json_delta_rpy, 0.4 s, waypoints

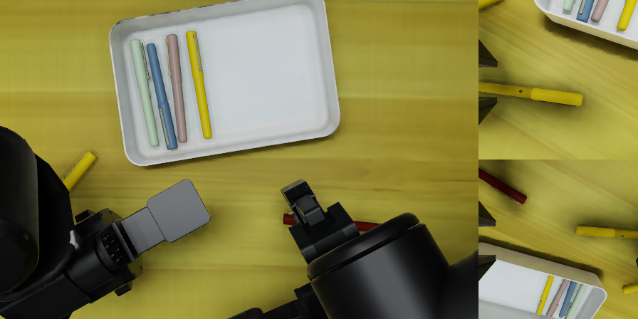R 260 -57 110, 42 22 -88, 78 41 47, 31. L 210 155 49, 0 0 -100, -87 -49 0, 32. Camera 300 2 698, 2 2 -100, 0 -100 -2

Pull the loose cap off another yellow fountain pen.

{"right": {"position": {"x": 0.0, "y": -0.2, "z": -0.1}, "rotation": {"roll": 0.0, "pitch": 0.0, "yaw": 0.1}, "grip": 0.30}, "left": {"position": {"x": -11.6, "y": 6.9, "z": -5.1}, "rotation": {"roll": 0.2, "pitch": 0.0, "yaw": -4.7}}}
